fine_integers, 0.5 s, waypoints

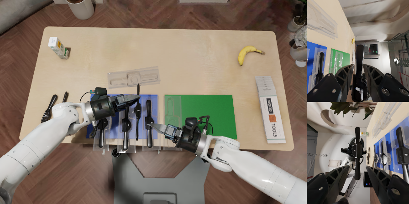R 404 46 173, 31 95 -5, 3 -6 -100, 43. L 507 119 172, 40 -91 -14, 1 -14 99, 24. Camera 293 32 854, 29 3 -96, 7 -100 -1
40391,4639,17306,-16152,2149,-2753,4276,50660,11886,17239,16911,3119,3414,2352

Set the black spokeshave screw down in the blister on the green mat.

40505,5256,17433,-15557,2252,-2243,4200,50816,10933,17334,15583,3175,3249,0
